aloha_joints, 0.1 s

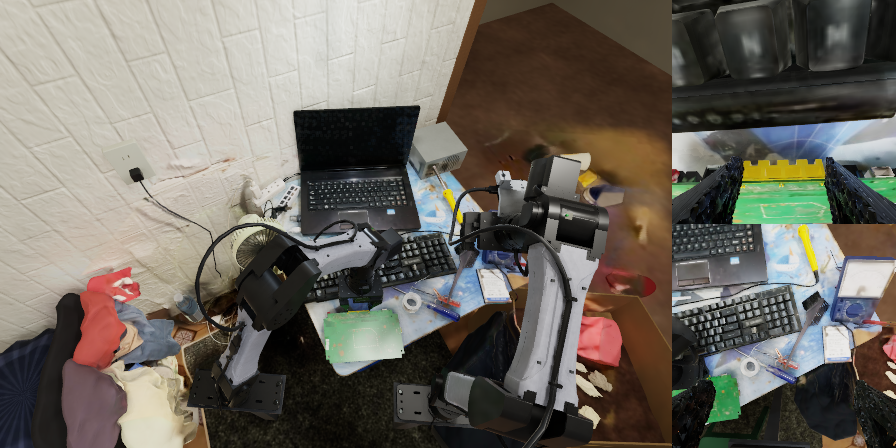R joints -13 76 98 -85 -7 -12, 267 -267 310, 46 3 -89, 2 -100 -3, 94. L joints -46 118 82 -63 10 -54, 212 -36 24, -24 -1 -97, 14 -99 -3, 56. Camera -103 9 898, 54 3 -84, 6 -100 1
[-0.809, 2.058, 1.432, -1.098, 0.176, -0.947, 0.60, -0.221, 1.323, 1.703, -1.485, -0.124, -0.210, 1.00]

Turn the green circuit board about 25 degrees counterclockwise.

[-0.779, 2.030, 1.390, -1.048, 0.190, -1.075, 0.55, -0.221, 1.323, 1.703, -1.485, -0.124, -0.210, 1.00]
